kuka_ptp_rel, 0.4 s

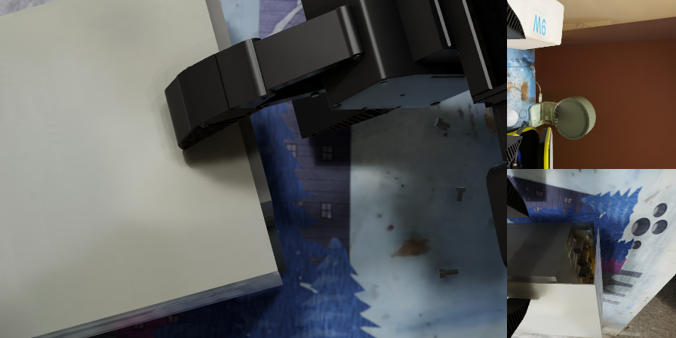R joints -86 -31 131 -92 37 -21 -4, 321 12 53, -13 70 -70, -14 69 71, 84. L joints 21 10 4 -137 9 38 -5, 471 223 213, 95 -16 -28, -17 -99 0, 94. Camera 152 -18 854, 18 3 -98, -8 -100 -4

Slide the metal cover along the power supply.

R: PTP_REL {A1 -0.46, A2 -1.05, A3 0.53, A4 0.46, A5 0.81, A6 -1.05, A7 -1.18}
R: GRIP(82.3)
